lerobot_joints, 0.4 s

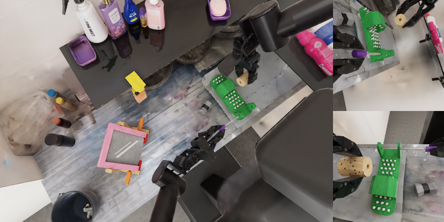R joints -109 -55 141 -120 -29 47 59, 261 -318 156, -38 -13 -92, 92 8 -39, 44. L joints 5 30 -54 -85 -15 -27 -21, 141 -116 66, 8 -95 -30, -97 0 -26, 18. Camera 188 155 950, 18 -12 -98, -56 -83 0
{"right_j1.pos": -109.2, "right_j2.pos": -55.0, "right_j3.pos": 140.9, "right_j4.pos": -120.5, "right_j5.pos": -28.8, "right_j6.pos": 46.5, "right_j7.pos": 58.6, "right_grip.pos": 43, "left_j1.pos": 5.3, "left_j2.pos": 30.2, "left_j3.pos": -54.2, "left_j4.pos": -85.1, "left_j5.pos": -15.4, "left_j6.pos": -27.0, "left_j7.pos": -20.8, "left_grip.pos": 17}

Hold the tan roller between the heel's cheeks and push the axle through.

{"right_j1.pos": -90.9, "right_j2.pos": -49.2, "right_j3.pos": 132.1, "right_j4.pos": -123.7, "right_j5.pos": -41.0, "right_j6.pos": 59.5, "right_j7.pos": 50.9, "right_grip.pos": 0, "left_j1.pos": 5.3, "left_j2.pos": 30.2, "left_j3.pos": -54.2, "left_j4.pos": -85.1, "left_j5.pos": -15.4, "left_j6.pos": -27.0, "left_j7.pos": -20.8, "left_grip.pos": 0}
